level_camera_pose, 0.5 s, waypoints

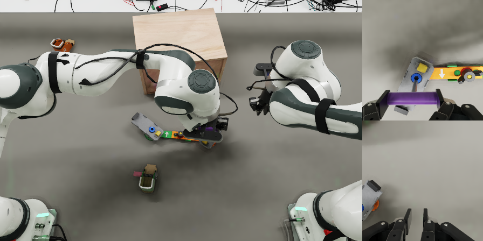R 311 853 408, 0 100 0, 100 0 2, 22. L 120 903 358, 17 99 2, -97 16 18, 73. Camera 1028, 2 92 40, 100 -2 0
R578713352500600500600500502022 L530726339517599502403516518073

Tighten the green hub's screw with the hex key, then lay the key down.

L528722338517599502448510415033
